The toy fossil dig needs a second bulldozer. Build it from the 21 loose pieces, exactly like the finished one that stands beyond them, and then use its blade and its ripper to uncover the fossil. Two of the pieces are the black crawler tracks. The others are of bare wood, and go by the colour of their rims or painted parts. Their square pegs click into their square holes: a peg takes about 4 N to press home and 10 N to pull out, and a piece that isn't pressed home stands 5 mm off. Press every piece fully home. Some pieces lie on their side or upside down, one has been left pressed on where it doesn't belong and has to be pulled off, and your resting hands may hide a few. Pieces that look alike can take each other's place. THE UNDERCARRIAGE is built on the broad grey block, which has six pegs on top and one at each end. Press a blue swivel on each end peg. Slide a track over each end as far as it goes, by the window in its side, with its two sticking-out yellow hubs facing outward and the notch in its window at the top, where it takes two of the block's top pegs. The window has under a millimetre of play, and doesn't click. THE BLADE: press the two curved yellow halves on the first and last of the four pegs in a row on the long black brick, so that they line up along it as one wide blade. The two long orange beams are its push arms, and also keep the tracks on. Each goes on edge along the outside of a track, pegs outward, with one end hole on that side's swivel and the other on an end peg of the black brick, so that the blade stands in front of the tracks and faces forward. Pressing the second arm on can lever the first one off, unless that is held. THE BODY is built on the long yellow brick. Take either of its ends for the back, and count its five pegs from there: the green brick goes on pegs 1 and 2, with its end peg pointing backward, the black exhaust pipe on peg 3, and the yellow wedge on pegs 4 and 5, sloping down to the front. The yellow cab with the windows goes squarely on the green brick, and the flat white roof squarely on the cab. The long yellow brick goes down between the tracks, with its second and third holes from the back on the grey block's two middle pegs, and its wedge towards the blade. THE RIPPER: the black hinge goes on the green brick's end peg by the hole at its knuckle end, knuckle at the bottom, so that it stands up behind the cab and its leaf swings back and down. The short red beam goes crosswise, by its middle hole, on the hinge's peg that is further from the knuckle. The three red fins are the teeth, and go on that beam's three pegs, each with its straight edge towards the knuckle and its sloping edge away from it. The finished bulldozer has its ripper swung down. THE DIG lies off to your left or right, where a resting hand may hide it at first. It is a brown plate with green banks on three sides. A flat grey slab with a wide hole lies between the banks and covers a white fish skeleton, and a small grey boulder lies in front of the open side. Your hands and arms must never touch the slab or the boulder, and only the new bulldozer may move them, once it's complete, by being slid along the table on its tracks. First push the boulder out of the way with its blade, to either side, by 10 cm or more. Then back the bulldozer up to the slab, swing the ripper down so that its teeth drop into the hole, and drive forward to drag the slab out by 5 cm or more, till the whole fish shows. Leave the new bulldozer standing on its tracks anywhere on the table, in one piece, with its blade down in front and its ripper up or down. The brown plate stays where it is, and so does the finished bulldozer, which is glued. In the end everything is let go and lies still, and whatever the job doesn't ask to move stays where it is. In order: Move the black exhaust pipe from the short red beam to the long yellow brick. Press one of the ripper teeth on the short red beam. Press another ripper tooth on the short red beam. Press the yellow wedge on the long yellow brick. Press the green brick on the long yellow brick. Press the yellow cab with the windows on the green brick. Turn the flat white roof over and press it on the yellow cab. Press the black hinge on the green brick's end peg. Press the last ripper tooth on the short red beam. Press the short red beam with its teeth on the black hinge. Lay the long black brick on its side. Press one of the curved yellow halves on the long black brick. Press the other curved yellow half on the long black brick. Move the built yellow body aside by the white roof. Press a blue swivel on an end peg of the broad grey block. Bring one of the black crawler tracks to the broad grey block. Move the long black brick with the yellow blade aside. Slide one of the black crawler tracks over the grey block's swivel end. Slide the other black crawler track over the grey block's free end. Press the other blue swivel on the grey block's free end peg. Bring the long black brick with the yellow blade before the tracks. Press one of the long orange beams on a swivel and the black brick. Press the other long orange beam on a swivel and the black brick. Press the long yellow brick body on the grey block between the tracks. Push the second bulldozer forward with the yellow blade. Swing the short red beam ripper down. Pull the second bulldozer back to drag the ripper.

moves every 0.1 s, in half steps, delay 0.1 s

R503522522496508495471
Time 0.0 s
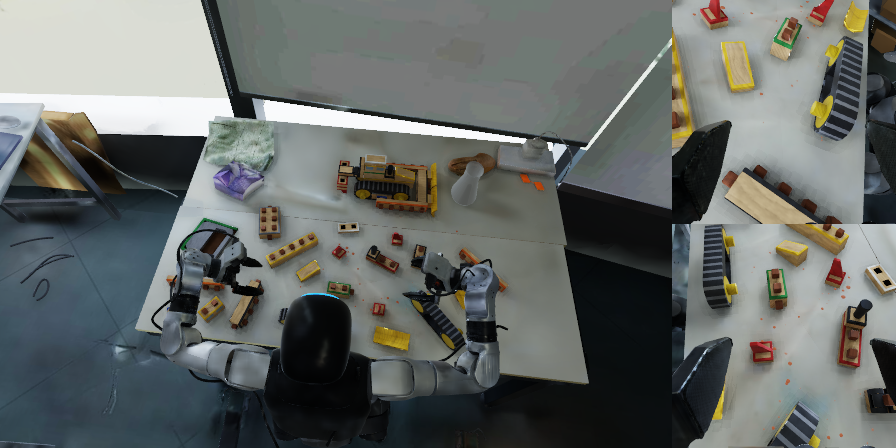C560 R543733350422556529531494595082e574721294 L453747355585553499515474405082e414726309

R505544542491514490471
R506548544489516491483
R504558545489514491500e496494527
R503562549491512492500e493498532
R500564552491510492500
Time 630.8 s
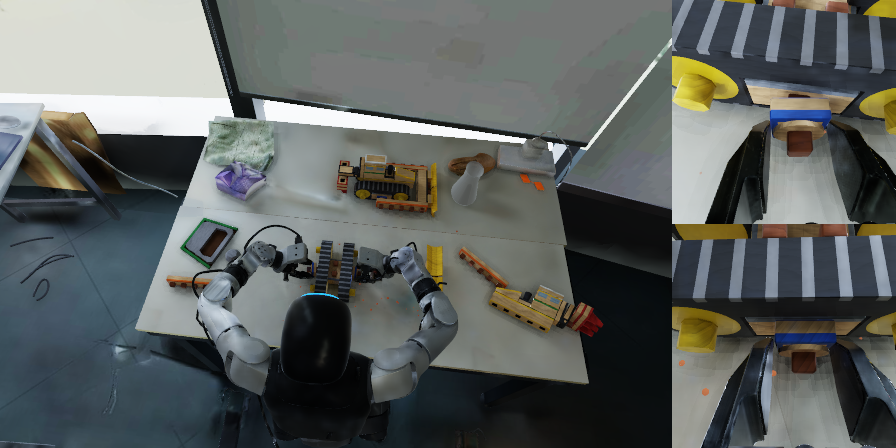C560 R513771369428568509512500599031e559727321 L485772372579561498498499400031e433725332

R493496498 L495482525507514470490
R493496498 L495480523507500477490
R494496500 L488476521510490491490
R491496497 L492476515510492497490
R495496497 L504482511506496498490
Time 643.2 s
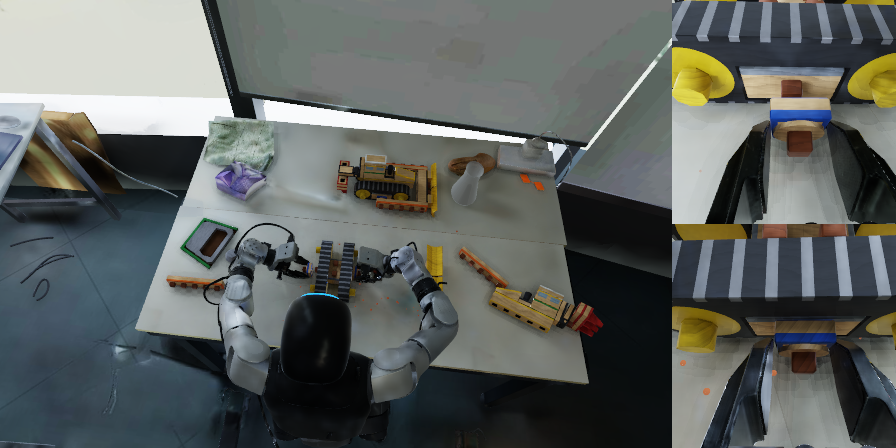C560 R513771369428569509513500599031e559726321 L482772372586550489488498401031e443732334

L493482519508494498490
L493484519508494498490
L494484521508494499490
L493486519506494500490
L493484519506494500490
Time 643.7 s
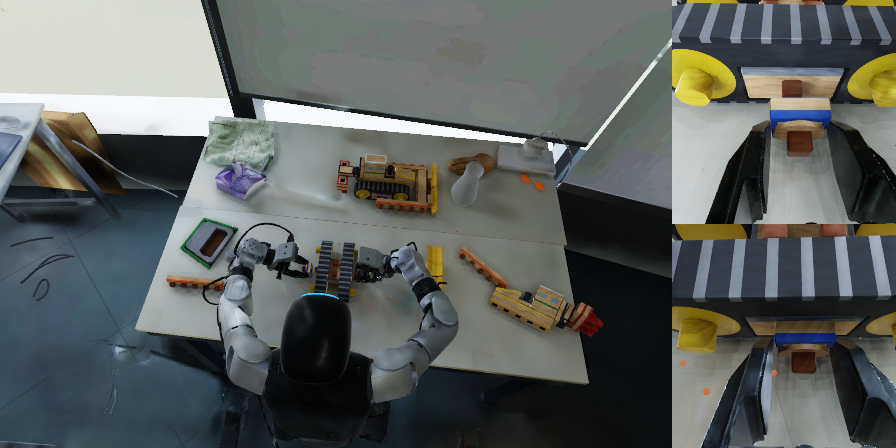C560 R513771369428569509513500599031e559726321 L482772372586550489488499401031e442731334

L493486519506494500490
L493486519506494500490
L493486519508494499490
L493486519506494500490
L493486519506496500490e506496504
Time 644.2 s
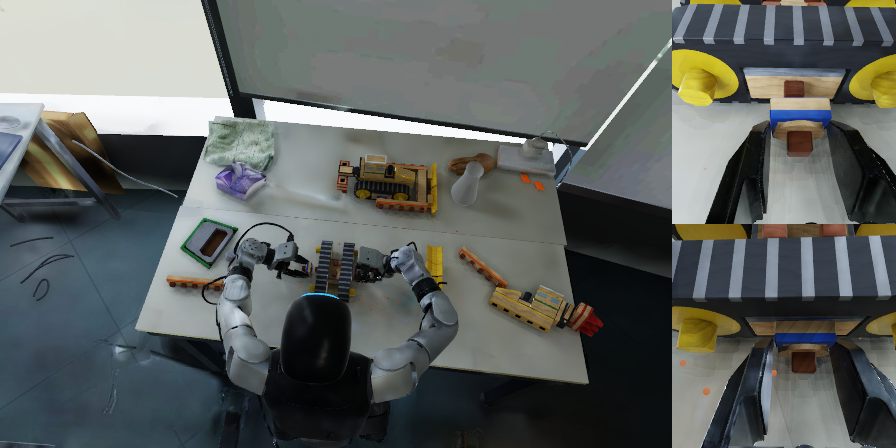C560 R513771369428569509513500599031e559726321 L482771372586550490489499401031e442731334

L493488517506496500490
L492486520508494499490
L490486520508494499490
L493488517506494500490
L493488519506494500490
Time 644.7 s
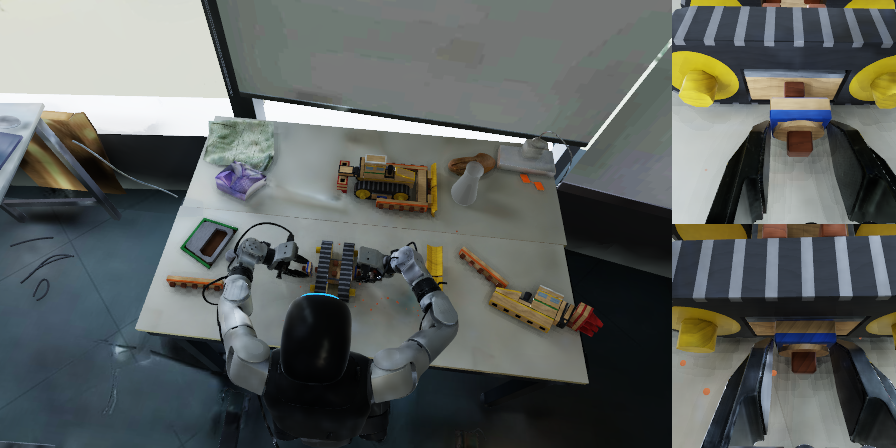C560 R513771369428569509513500599031e559726321 L482771372586550489488499401031e442731334

L491486518506494500490
L495488516506496500490
L491488518506496500490
L491488518506496500490
L492486520508494499490
